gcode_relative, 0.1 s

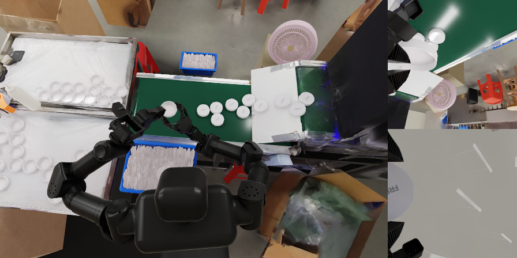R 488 70 295, 51 61 61, -77 64 0, 80. L 450 85 346, 59 -60 -55, 35 -43 83, 9. Camera 0 -44 1245, 36 -1 -93, -7 -100 -2

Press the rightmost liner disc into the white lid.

T1 G91 G1 X0.0 Y0.0 Z0.0 A0.0 B0.0 C0.0 S50.3
T2 G91 G1 X1.7 Y-0.6 Z-0.9 A2.5 B-1.6 C-2.5 S8.8
